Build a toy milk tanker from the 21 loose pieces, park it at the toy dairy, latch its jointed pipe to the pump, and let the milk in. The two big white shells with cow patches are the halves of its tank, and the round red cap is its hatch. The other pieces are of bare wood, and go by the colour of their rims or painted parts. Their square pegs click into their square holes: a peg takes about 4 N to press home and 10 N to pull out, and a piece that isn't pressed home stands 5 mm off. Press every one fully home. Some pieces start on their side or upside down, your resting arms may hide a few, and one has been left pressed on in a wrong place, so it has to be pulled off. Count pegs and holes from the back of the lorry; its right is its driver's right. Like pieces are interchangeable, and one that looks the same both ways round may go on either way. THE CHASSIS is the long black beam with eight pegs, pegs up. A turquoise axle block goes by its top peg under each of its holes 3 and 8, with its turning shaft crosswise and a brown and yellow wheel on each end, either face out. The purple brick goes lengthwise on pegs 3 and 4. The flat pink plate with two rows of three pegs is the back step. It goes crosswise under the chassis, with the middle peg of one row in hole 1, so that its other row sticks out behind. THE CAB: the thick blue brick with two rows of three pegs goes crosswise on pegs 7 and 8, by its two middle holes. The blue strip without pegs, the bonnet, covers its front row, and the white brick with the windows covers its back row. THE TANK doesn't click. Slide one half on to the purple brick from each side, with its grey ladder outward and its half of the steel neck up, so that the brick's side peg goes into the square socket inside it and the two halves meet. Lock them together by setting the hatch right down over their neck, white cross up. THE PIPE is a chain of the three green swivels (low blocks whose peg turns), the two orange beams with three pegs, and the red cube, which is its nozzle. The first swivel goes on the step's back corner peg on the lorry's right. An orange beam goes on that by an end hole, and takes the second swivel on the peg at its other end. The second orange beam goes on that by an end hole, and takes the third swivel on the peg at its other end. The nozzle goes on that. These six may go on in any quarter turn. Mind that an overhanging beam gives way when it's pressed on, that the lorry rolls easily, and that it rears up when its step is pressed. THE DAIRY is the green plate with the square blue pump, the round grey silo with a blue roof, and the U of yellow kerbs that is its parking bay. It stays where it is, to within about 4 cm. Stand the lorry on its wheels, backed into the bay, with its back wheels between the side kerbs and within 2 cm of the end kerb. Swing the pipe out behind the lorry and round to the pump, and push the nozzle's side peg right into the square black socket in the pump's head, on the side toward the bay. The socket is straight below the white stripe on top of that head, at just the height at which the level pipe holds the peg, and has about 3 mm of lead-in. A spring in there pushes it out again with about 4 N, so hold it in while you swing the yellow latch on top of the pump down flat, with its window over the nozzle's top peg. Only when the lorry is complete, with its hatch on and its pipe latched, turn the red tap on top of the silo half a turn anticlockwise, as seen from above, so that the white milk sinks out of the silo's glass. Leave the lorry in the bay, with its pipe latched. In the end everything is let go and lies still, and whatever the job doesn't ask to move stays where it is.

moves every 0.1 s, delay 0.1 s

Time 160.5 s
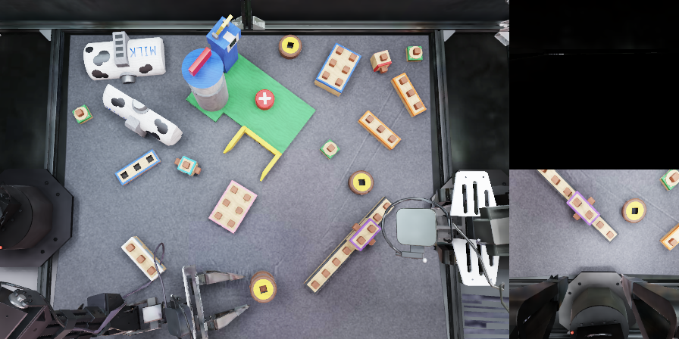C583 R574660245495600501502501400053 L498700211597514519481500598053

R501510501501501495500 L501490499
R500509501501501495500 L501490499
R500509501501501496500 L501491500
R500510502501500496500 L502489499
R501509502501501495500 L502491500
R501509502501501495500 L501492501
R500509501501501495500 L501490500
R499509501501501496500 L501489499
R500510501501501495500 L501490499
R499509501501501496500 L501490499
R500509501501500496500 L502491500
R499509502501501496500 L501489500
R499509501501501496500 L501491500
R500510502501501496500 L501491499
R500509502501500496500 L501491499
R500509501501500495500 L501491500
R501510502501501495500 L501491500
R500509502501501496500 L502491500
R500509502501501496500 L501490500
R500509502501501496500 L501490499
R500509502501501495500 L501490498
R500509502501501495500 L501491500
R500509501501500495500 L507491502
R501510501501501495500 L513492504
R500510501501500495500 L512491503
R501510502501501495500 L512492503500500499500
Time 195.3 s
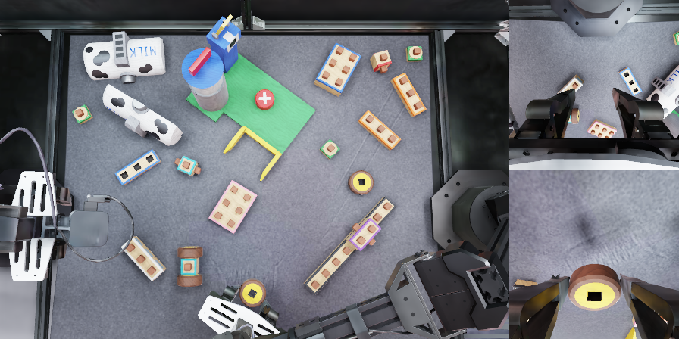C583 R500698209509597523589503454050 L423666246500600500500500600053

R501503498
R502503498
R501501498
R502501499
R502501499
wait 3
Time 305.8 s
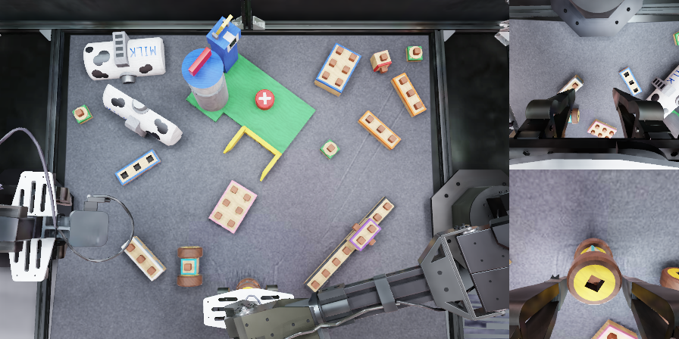C583 R499695211497600498600504505051 L423666246500600500500500600054

hold
hold
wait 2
R501501501500500500514
hold
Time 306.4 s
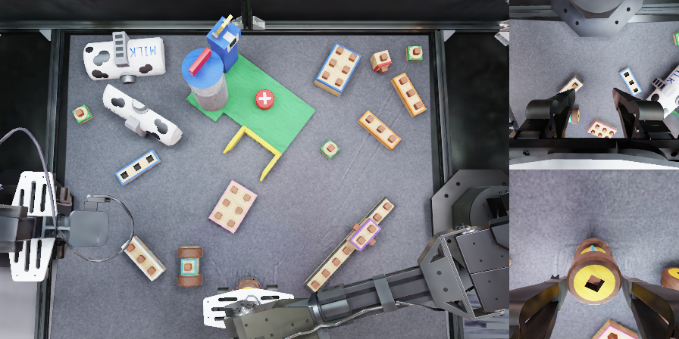C583 R499695211497600498600503505051 L423666246500600500500500600054

hold
hold
hold
hold
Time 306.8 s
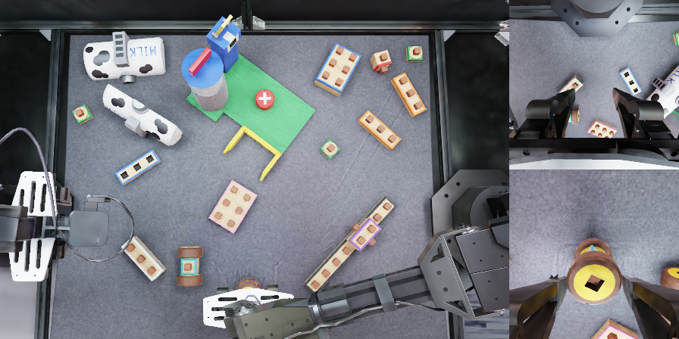C583 R499696211497600498600503505053 L423666246500600500500500600054

R501496500
R501490499
R500486499
R499481499
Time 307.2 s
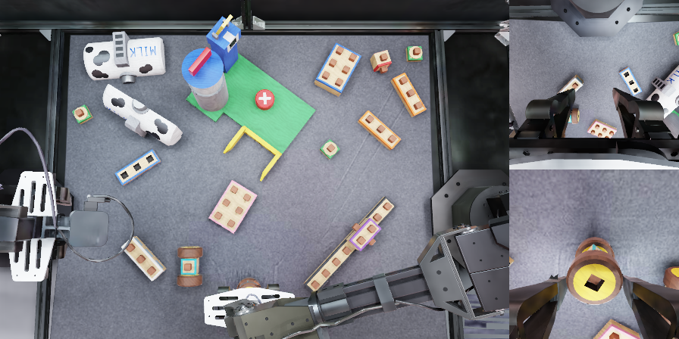C583 R500695211499600499600502505053 L423666246500600500500500600054

R496478499
R497477497
R496480498
R497485498
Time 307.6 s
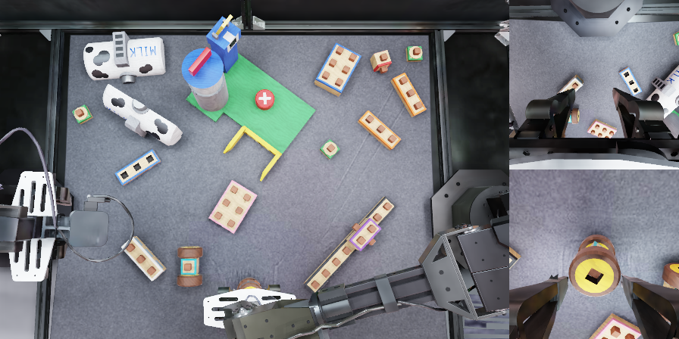C583 R500692211499600499600501505053 L423666246500600500500500600054

R496487498
R496488499
R495487499
R496488497
R497488497
R496489497
R497489497
R497489498
R496488499
R496489497
R497489498
R496488498
R496488497
R497489498
R497488498
R497489498
R497489498
R497489498
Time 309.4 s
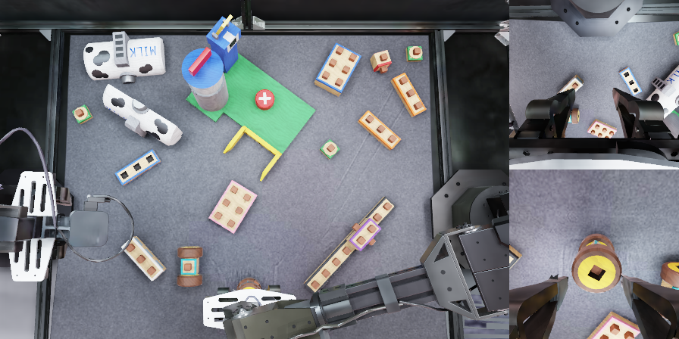C583 R500691211499600499600501505053 L423666246500600500500500600054

R497491498
R497493499
R498492498
R497493499
R497492499
R497492498
R497493498
R497492499
R498493497
R498493498
R498494499
R498491498
R497493499
R498492499
R498493499
R497480499 L511503501499494500500
R497468499 L524505502500489499500
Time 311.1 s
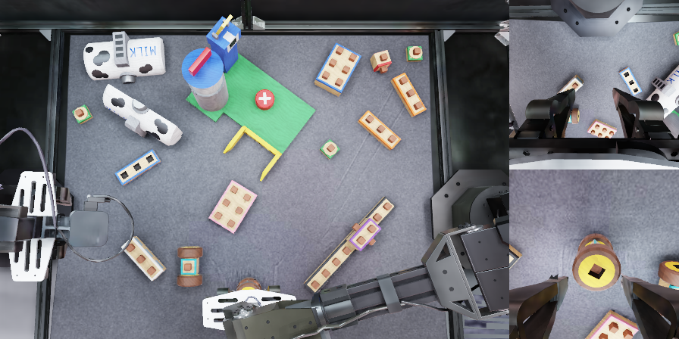C583 R500690211499600499600501505053 L423667246500600500498500600054

R505456502499504502500 L544508504500481499500
R513452507499509501500 L558511504499476499500
R533456518499522501500 L569516506499472499500
R551466527500533500500 L574517507500470498500
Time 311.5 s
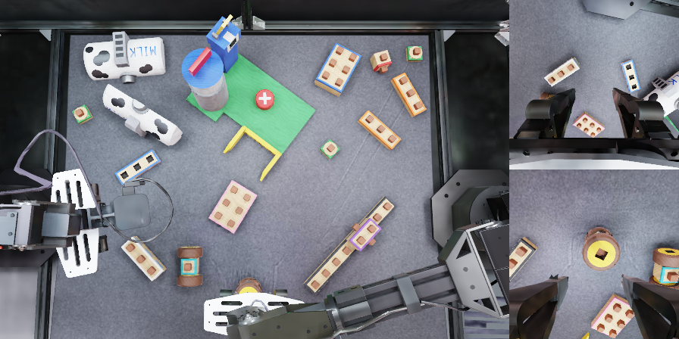C583 R505676214498600498600502493053 L441672248499600499470500595054

R562472534500539500500 L575519507500469498500
R566477534500539500500 L576521508500470498500
R567482534500539500500 L574523509500470498500
R569486533501539499500 L574524510500470498500
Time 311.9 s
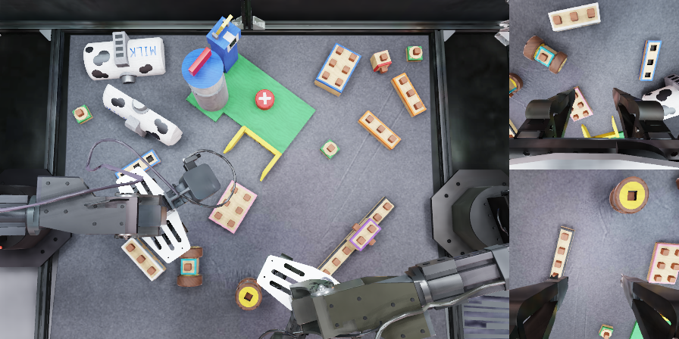C583 R527666225497600499584502445053 L467682250498600499435500576054

R570490532501539499500 L568523510500472497500
R570492531501540498500 L563522511500474497500
R571496531501540498500 L542523507501484497500
R572498530500540497500 L521525505501493498500
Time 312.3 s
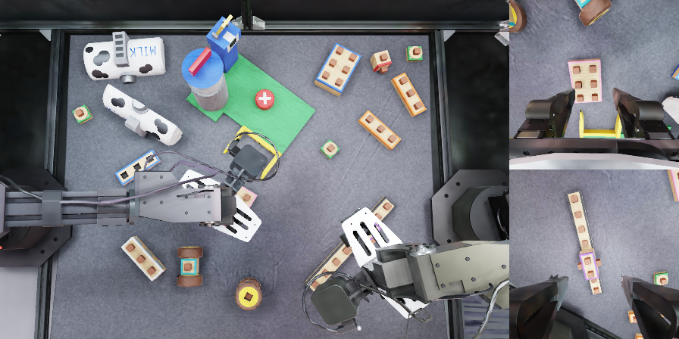C583 R551660236496600500546502411053 L488694254498600499415499553054

R566501527500537497500 L509522501500498497500
R560503524501534497500 L505518501
R540513516501523497500 L500509502
R525521510501513496500 L499501502
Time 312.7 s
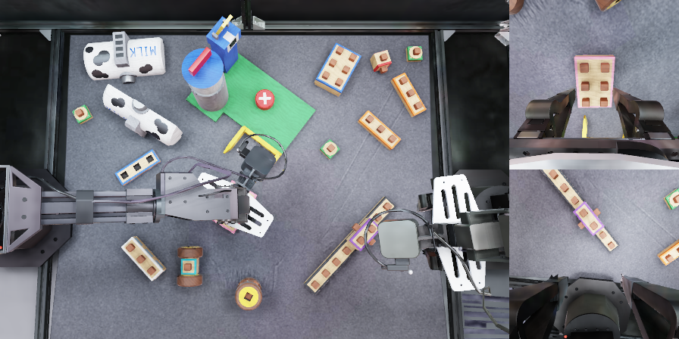C583 R572659245496600501506501400053 L490703254500600499414500551054

R511518505501506496500 L499495502
R503511502501503497500 L498495501
R500507502501501497500 L498495501
R499507502501501497500 L498494501
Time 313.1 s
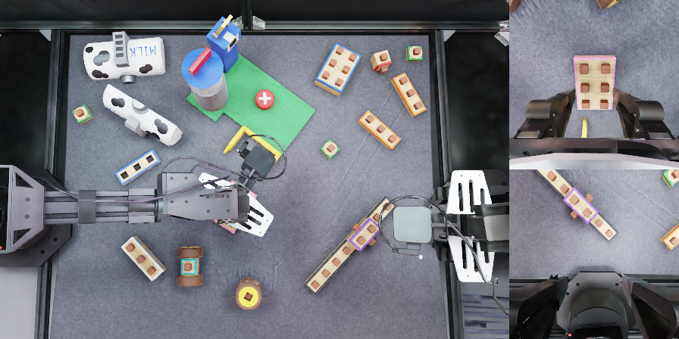C583 R575662246496600501501501400053 L490703254500600499414500551054

R499506501501501497500 L499495502
R499506501501501497500 L499493501
R499506501501501497500 L499494501
R499506502501501497500 L499494501
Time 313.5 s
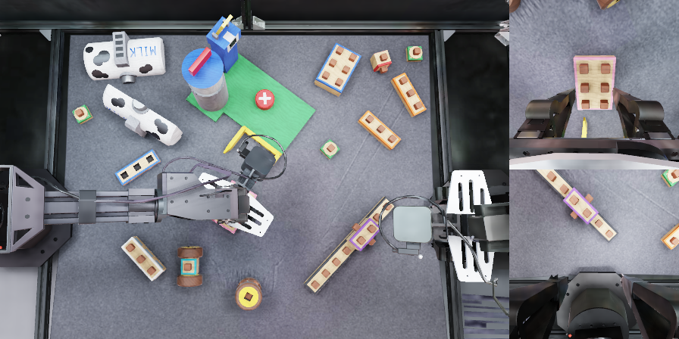C583 R575663246496600501501501400053 L490703254500600499414500551054

R500506501500500497500 L499493501
R499506501501500496500 L500493502
R499505501501501497500 L498494501
R500507502501501496500 L499494500
R499506502501500497500 L500493501
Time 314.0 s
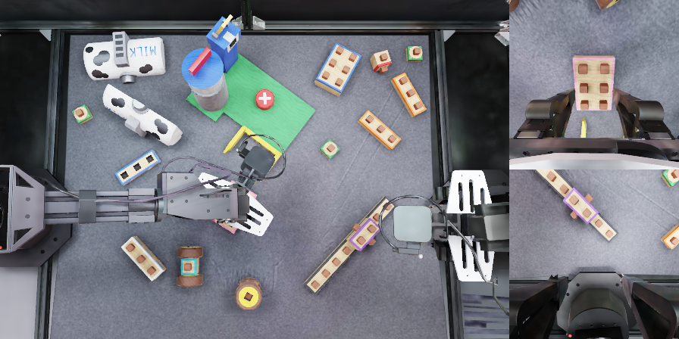C583 R575663246496600501501501400053 L490703254499600499414500551054

R499506501501500496500 L501493500
R499506501501501497500 L500493501
R499506502501501497500 L501493501
R500506501501500497500 L500493501
R499506501501500497500 L500496501
R499506501501500496500 L501500501
R499506502501500497500 L501501501
R499505501501500497500 L500503501
R500506501501500496500 L500505501
R499506501501500497500 L500505501
